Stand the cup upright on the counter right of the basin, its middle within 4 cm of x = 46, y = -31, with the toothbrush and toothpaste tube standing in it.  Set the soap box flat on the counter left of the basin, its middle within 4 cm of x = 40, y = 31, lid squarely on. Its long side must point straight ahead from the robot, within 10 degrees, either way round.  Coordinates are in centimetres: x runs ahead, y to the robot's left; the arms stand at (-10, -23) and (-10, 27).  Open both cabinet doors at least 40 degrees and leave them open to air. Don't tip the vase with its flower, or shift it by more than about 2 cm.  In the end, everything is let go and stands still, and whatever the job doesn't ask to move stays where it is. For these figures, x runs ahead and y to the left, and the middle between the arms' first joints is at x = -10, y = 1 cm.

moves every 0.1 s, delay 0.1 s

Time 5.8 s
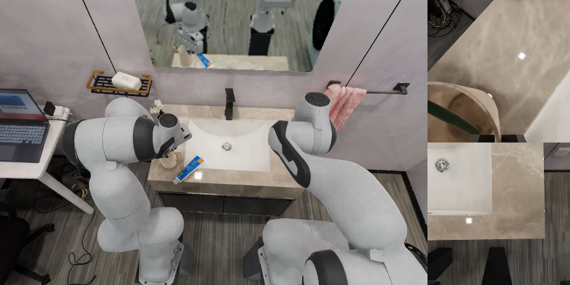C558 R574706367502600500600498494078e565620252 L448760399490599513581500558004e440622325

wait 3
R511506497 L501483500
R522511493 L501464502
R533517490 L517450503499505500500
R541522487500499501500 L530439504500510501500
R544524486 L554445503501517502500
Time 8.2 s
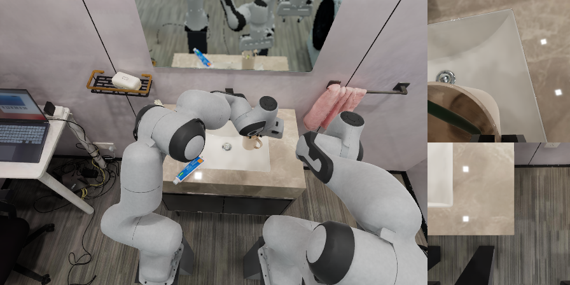C558 R602721360500600500600500495078e566618258 L556747410505599515595500470004e470639343

L578499514500521501500
L573498514500520500500
L570496514500518500500
L565494514500517500500
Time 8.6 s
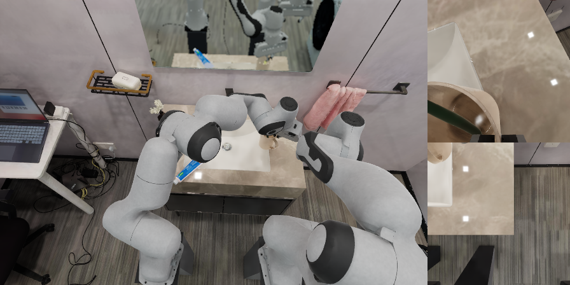C558 R602721360500600500600500495078e566618259 L577752412507599514589500453004e481653349

L561492514500516500500
L554491513501515500500
L548491513501513499500
L535497512501510499500
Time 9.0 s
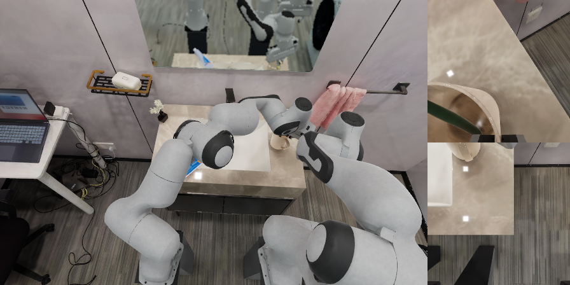C558 R602721360500600500600500495078e566618259 L593756413508599512582501443004e491667350

L524503511501507499500
L514503510500505499500
L509500509500505499500
R500500500 L500500500500500500500
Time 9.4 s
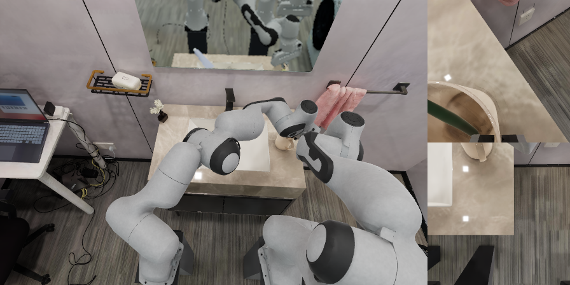C558 R602721360500600500600500495078e566618259 L599760414509599513580501440004e496676350

hold
L500499499
L499498499
L499497499
